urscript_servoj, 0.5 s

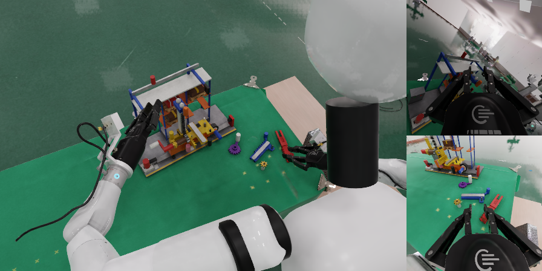R joints 44 -32 -107 77 -96 51 70, 375 -231 71, 76 39 -52, 45 -89 -2, 35. L joints -50 37 46 -52 -2 58 -1, 558 198 369, 74 -67 -4, -52 -60 61, 37. Camera -133 351 1196, 52 -24 -82, -42 -91 0
servoj([0.7728, -0.5626, -1.8655, 1.3463, -1.6779, 0.8871, 1.2180]) # right
rq_move(165) # right
servoj([-0.8655, 0.6428, 0.8001, -0.9095, -0.0305, 1.0105, -0.0111]) # left
rq_move(161) # left

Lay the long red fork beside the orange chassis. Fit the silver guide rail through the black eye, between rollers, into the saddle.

servoj([0.6667, -0.6027, -1.8866, 1.1674, -1.7050, 1.0229, 1.3166]) # right
rq_move(164) # right
servoj([-1.0122, 0.6747, 0.8464, -0.7970, 0.1018, 1.0446, 0.0717]) # left
rq_move(163) # left
